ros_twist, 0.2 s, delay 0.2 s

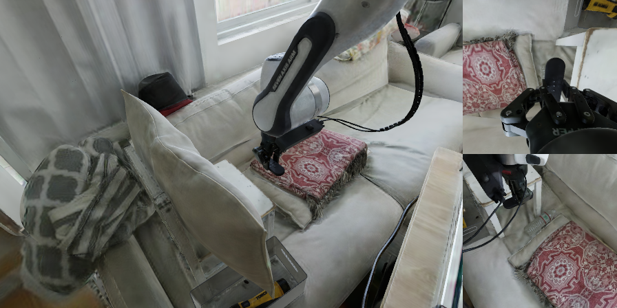R 540 47 335, -1 4 -100, 26 96 4, 37. Camera 253 535 925, 49 -52 -69, -77 -64 -6

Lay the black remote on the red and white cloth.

twist: {linear: {x: -0.001, y: -0.096, z: -0.041}, angular: {x: -0.03, y: 0.00, z: 0.02}}
gripper: {position: 0.000}
